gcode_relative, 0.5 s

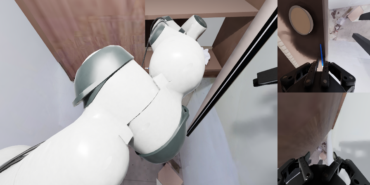R 311 -355 1769, 47 0 -88, 1 -100 1, 89. L 670 -69 1505, 24 41 -88, -97 2 -26, 21. Camera 61 -20 2045, 60 7 -80, 7 -100 -4

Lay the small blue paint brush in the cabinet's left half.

T1 G91 G1 X0.0 Y0.0 Z0.0 A0.0 B0.0 C0.0 S89.2
T2 G91 G1 X-1.2 Y-0.5 Z1.0 A0.2 B0.1 C0.1 S0.4
